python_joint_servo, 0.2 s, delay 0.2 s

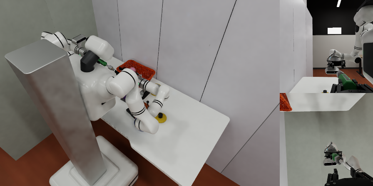R joints 6 112 -92 -95 -70 -84 277, 220 30 323, -2 100 0, -100 -2 0, 35. L joints -13 -68 -47 -52 9 -104 131, 218 195 323, 1 -100 0, -100 -1 0, 28. Camera -392 -618 1027, 55 43 -72, 62 -79 0
right.servo_j([0.103, 1.947, -1.602, -1.665, -1.220, -1.466, 4.827])
right.gripper.move(0.035)
left.servo_j([-0.227, -1.178, -0.814, -0.906, 0.157, -1.821, 2.280])
left.gripper.move(0.028)

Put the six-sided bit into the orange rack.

right.servo_j([0.097, 1.999, -1.632, -1.564, -1.206, -1.468, 4.719])
right.gripper.move(0.034)
left.gripper.move(0.001)
